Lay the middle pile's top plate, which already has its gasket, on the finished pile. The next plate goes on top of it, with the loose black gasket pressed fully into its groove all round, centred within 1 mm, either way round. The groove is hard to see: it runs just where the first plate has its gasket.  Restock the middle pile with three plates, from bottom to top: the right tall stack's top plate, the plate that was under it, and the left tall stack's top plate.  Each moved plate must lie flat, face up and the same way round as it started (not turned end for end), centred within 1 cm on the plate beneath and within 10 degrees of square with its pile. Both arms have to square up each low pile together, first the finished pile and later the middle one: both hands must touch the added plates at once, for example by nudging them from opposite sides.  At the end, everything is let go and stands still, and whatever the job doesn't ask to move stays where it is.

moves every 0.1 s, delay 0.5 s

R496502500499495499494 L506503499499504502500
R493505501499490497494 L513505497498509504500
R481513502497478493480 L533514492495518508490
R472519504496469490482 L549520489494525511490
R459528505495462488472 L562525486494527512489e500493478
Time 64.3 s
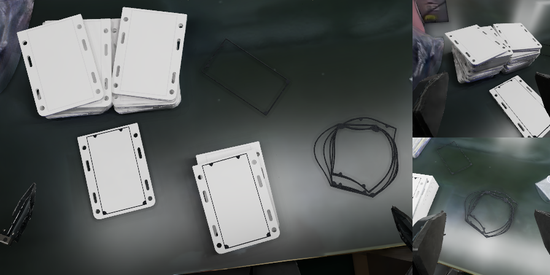C582 R567671255466561572592504540080e573665188 L434676262536527590593490466080e446683194

R452533505494459488480e516485515 L567527486494527512493e500492479
R445538505494458488471e519485526 L571526485495526511491
R442540505494458488480 L574525486496526510493
R442541504494459489475 L570528484495525511490
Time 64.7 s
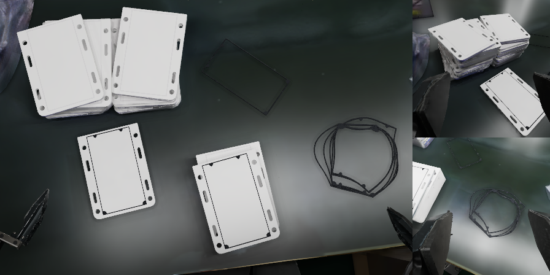C582 R563674255458564564584501554064e574663188 L441679260546532582588492454074e446682191

R446541502493459488484 L570529483495526511493
R455538499492461488486 L567529483494527512494
R463536496491462488495 L564528483493529512500
R477528492491471490500 L547522485493523510500
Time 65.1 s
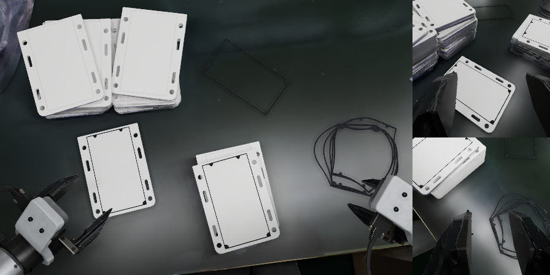C582 R547686255444575535548496587028e579658196 L464689255565546561570496428061e446680186

R486519493494479492500 L530518487493516508500
R495509495497489495500 L512511492496508505500
R497502500500495498500 L504505497498503503500
R499498502
